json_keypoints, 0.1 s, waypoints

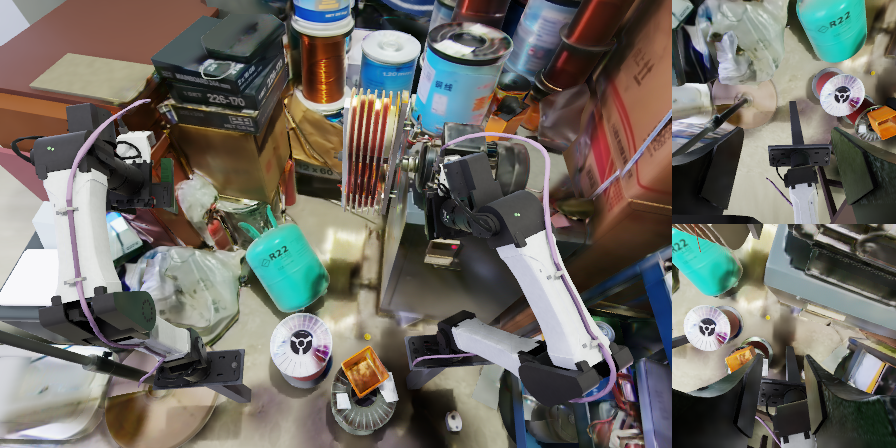R 196 -258 775, 63 6 -77, 10 -100 0, 41. L 272 350 801, 45 -2 -89, -3 -100 1, 87. Camera -195 -12 1396, 55 -4 -83, -7 -100 0
{"right": {"points": [120.0, -266.1, 867.4, 193.2, -228.3, 775.0, 199.1, -288.6, 774.9]}, "left": {"points": [218.6, 352.6, 908.1, 270.7, 296.7, 801.2, 274.1, 403.7, 800.5]}}

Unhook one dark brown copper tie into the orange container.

{"right": {"points": [121.7, -212.7, 847.1, 218.8, -181.6, 777.1, 218.9, -241.8, 776.3]}}
